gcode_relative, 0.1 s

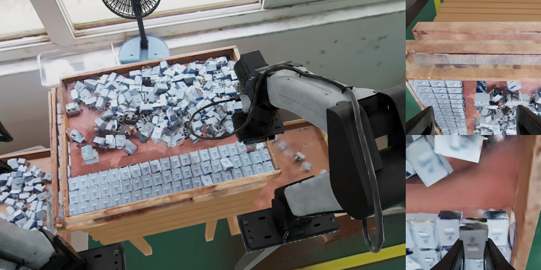R 202 -206 43, 5 0 -100, 0 -100 0, 19. L 235 313 138, 0 -35 -94, 100 2 -1, 68. Camera -116 -6 737, 45 -11 -88, -22 -97 1

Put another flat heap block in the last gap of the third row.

T1 G91 G1 X0.2 Y0.0 Z-0.3 A0.0 B0.0 C0.0 S5.8
T2 G91 G1 X0.0 Y0.0 Z0.0 A0.0 B0.0 C0.0 S69.1
